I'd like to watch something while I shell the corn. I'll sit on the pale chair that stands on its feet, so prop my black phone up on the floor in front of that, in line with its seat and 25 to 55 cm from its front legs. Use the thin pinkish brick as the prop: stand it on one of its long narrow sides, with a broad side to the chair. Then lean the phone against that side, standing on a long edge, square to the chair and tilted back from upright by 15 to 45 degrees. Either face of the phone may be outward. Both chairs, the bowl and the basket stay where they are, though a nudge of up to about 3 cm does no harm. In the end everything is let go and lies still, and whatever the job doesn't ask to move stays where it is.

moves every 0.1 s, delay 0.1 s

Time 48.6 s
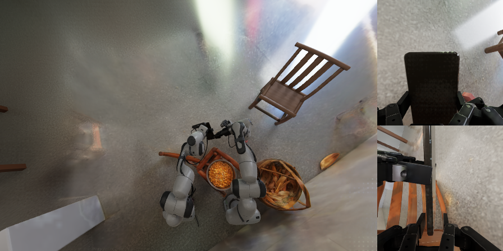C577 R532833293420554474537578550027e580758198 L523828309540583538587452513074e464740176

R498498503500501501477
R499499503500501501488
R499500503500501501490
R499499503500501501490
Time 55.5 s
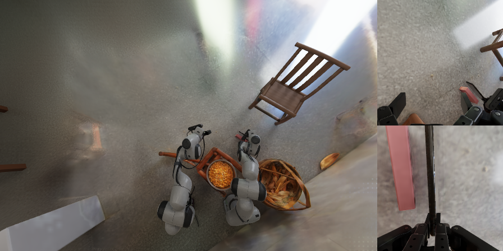C577 R639886292525596514558474577010e579757197 L516813302541583538587452513088e463735165

R501512495
R501509499
R501508501
R502509501
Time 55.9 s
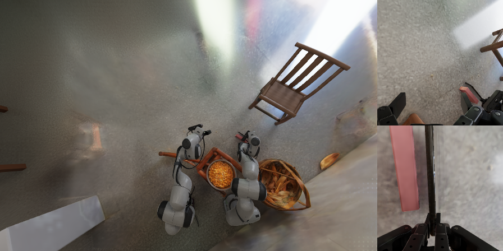C577 R639888290525596514558473577010e580757197 L516813302541583538587452513088e463735165

R503508501501500498540
R503508501501500498540
R504507501501500498540
R504508500501500498540
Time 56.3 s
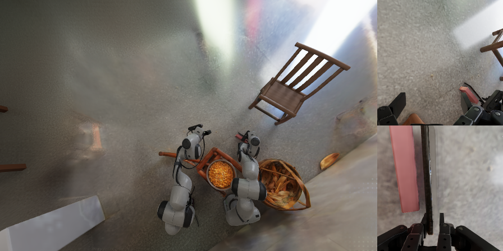C577 R639888290525596515558473577025e580757197 L516813302541583538587452513088e463735165

R504508500501500498531
R503508499501500499521
R502507499500500499512
R501505499
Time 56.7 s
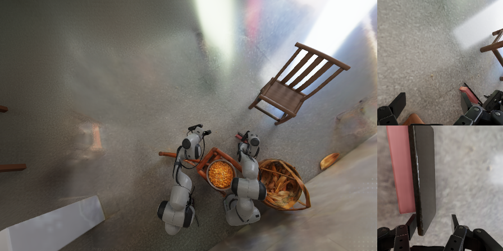C577 R639889291526595516558472576060e580758197 L516813302541583538587452513088e463735165

hold
hold
R500498501
R500498501
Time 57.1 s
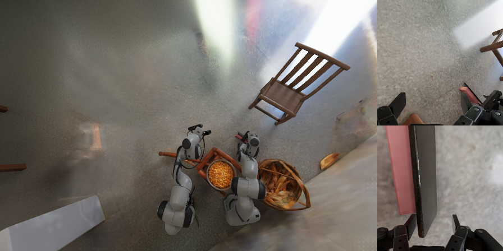C577 R640891290526595516558472577062e580758198 L516813302541583538587452513088e463735165

R500498501
R500498501
R500498501
R500494496500500500522
R500490492500500500522
R499481486500500500519
R498473480500500500509
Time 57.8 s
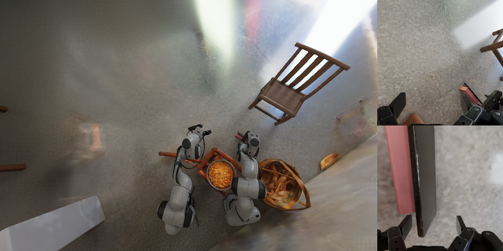C577 R640890290527595516558471576083e579757197 L516813302541583538587452513088e463735165

R495461477
R492451476
R489440480
R487433483
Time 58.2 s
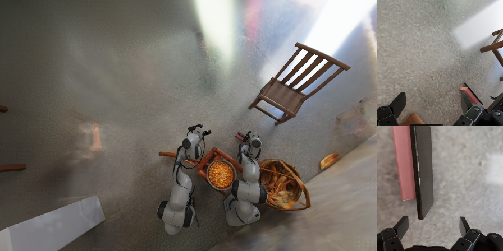C577 R641880289527595518557469576084e579752192 L516813302541583538587452513088e463735165

R486435487
R487440490
R489455490
R493467491498502500500
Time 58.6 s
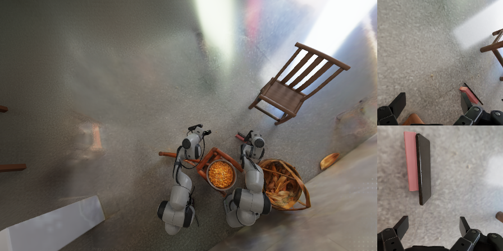C577 R637860288526595518556470577084e579744181 L516813302541583538587452513088e463735165

R497481492497502500500
R499491492497502499500
R501496493497502498500
R502497494498502498500
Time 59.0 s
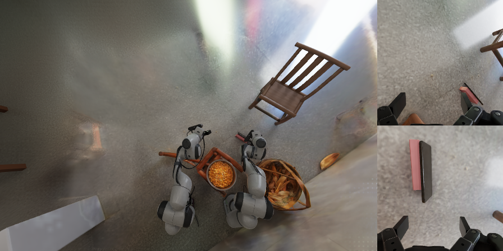C577 R636856288524595518557471577084e580741177 L516813302541583538587452513088e463735165

R502497494498502498500
R502497494498502498500
R501497495
R500497497
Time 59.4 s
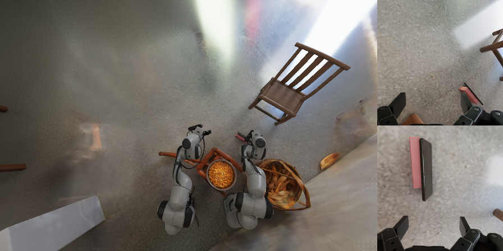C577 R637856287526595516557471577084e580741177 L516813302541583538587452513088e463735165

R499497498
R499498499
hold
hold
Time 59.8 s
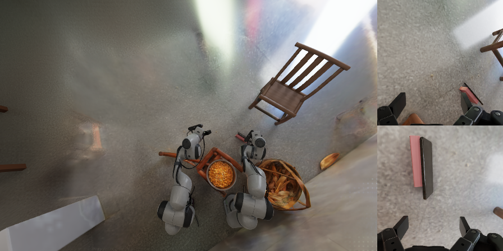C577 R637855286527595516557471577084e580741177 L516813302541583538587452513088e463735165

hold
hold
hold
hold
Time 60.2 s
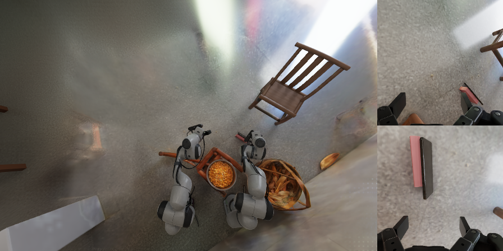C577 R636855286527595516557471577084e580741177 L516813302541583538587452513088e463735165

hold
hold
hold
hold
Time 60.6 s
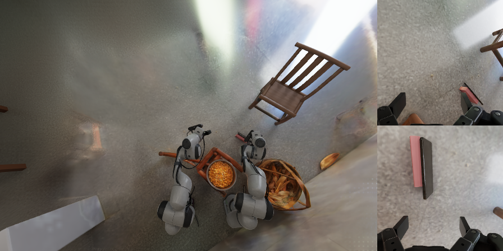C577 R636855286527595516557471577084e580741177 L516813302541583538587452513088e463735165

hold
hold
hold
hold
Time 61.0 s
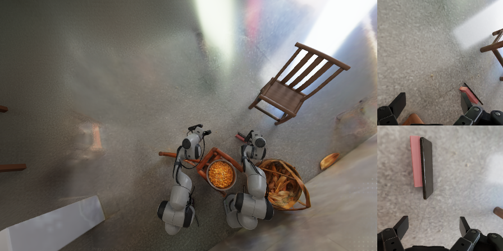C577 R636855286527595516557471577084e580741177 L516813302541583538587452513088e463735165

done
